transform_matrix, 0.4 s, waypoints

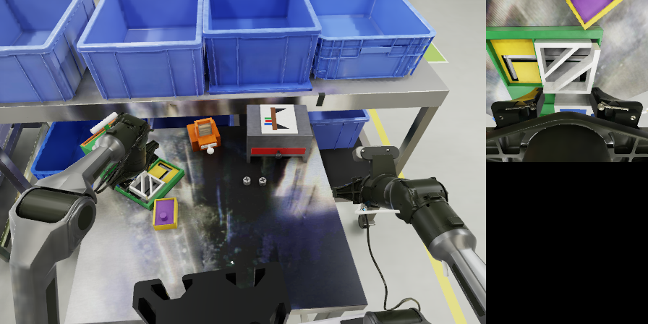R 267 -323 163, 64 -6 -76, 9 100 0, 20. L 463 204 53, 21 22 -95, -76 65 -2, 66. Camera -116 -6 739, 65 -9 -76, -14 -99 0
right matrix: -0.760 0.087 0.644 0.267 0.066 0.996 -0.057 -0.323 -0.647 -0.001 -0.763 0.163; gripper: 0.020
left matrix: -0.616 -0.759 0.211 0.463 -0.727 0.651 0.217 0.204 -0.302 -0.020 -0.953 0.053; gripper: 0.066

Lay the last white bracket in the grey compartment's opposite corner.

right matrix: -0.759 0.086 0.645 0.267 0.065 0.996 -0.057 -0.323 -0.647 -0.001 -0.762 0.163
left matrix: -0.612 -0.760 0.220 0.464 -0.714 0.650 0.259 0.214 -0.340 0.001 -0.940 0.062; gripper: 0.026
